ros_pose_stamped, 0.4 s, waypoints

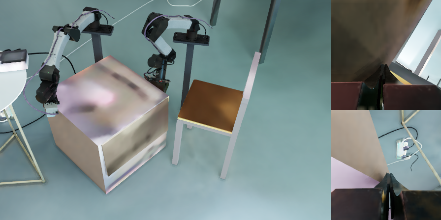R 493 -436 450, 0 -32 -95, 51 -81 28, 0. L 299 161 414, 69 -3 -72, -55 63 -55, 0. Camera 1708 303 1802, -68 -6 -73, -12 99 4
right_pose: {position: {x: 0.4928, y: -0.4355, z: 0.4505}, orientation: {x: 0.951, y: 0.263, z: -0.041, w: 0.157}}
right_gripper: {position: 0.0000}
left_pose: {position: {x: 0.2994, y: 0.1608, z: 0.4139}, orientation: {x: -0.393, y: 0.840, z: -0.171, w: 0.331}}
left_gripper: {position: 0.0000}

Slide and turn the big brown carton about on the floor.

right_pose: {position: {x: 0.4604, y: -0.4282, z: 0.4461}, orientation: {x: 0.955, y: 0.250, z: -0.071, w: 0.144}}
left_pose: {position: {x: 0.3140, y: 0.1396, z: 0.4312}, orientation: {x: -0.378, y: 0.839, z: -0.198, w: 0.337}}
